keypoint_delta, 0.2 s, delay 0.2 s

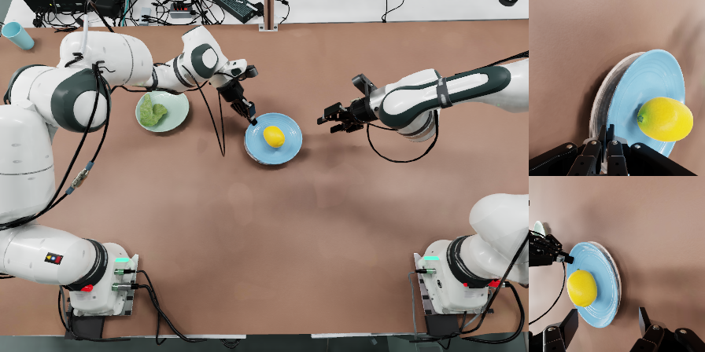R 187 902 541, -71 70 5, 70 71 -4, 71. L -55 973 604, 49 77 -41, 57 -64 -51, 5. Camera 1021, -1 93 38, 100 2 0

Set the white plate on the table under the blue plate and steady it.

R508497492507509501504500501 L500498501497504502503497497
